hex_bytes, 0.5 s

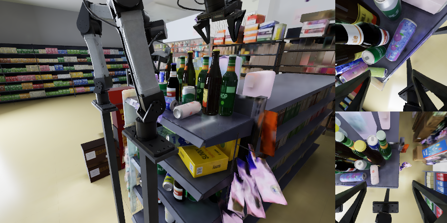R 175 -61 554, 35 89 30, 63 1 -78, 98. L -69 70 771, 20 95 24, -34 29 -89, 87. Camera 482, 0 34 94, 100 0 0

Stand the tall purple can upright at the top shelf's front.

8008008008008008000009BB9FC99A86677FAEA203
